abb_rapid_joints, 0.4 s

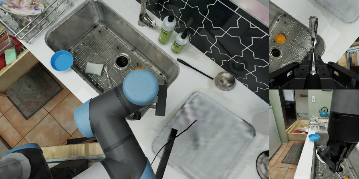R joints -245 -89 112 -113 -90 37, 320 -371 447, 0 0 -100, -98 20 0, 6. Camera 243 -350 1055, 22 -2 -98, -8 -100 0
MoveAbsJ [-245.1,-88.6,111.8,-113.3,-90.2,36.7], vmax, fine, tool0;
g_MoveTo 5.8;

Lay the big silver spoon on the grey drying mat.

MoveAbsJ [-248.1,-82.5,94.6,-101.9,-90.0,22.1], vmax, fine, tool0;
g_MoveTo 0.0;
